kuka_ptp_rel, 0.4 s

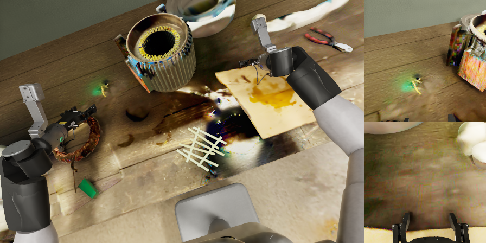R joints 45 45 -39 -74 76 50 -27, 634 -357 14, 65 -4 -76, -6 -100 0, 70. L joints -26 52 10 -103 -61 61 3, 567 318 153, 77 -22 -60, -27 -96 0, 70. Camera 150 -35 719, 40 4 -91, -26 -95 -16

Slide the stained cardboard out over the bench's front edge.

R: PTP_REL {A1 -3.69, A2 2.94, A3 1.64, A4 -5.49, A5 3.19, A6 -0.53, A7 -2.90}
